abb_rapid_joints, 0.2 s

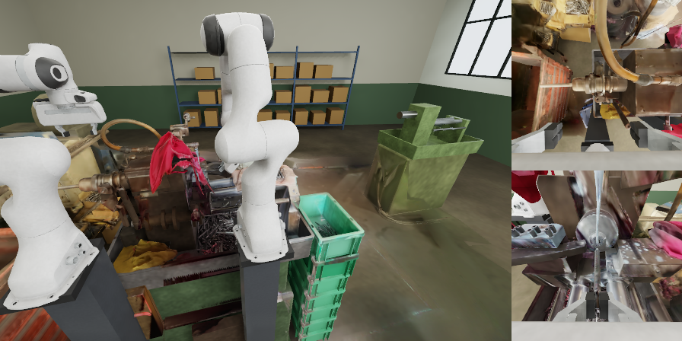R joints 12 18 -9 -147 78 131 -114, 388 -209 74, -1 70 -71, 100 1 0, 4. L joints 0 -39 0 -159 0 120 45, 326 307 320, -1 0 -100, 0 -100 0, 78. Camera -572 -175 570, 86 -19 -47, -22 -98 0
T_ROB_R: MoveAbsJ [11.8,18.1,-9.3,-146.6,77.7,131.1,-113.8], vmax, fine, tool0;
T_ROB_R: g_MoveTo 4.2;
T_ROB_L: MoveAbsJ [-0.2,-38.8,-0.2,-159.0,0.0,119.8,44.6], vmax, fine, tool0;
T_ROB_L: g_MoveTo 78.0;

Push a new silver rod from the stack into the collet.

T_ROB_R: MoveAbsJ [12.3,18.1,-8.2,-146.6,79.8,131.7,-113.7], vmax, fine, tool0;
T_ROB_R: g_MoveTo 0.0;
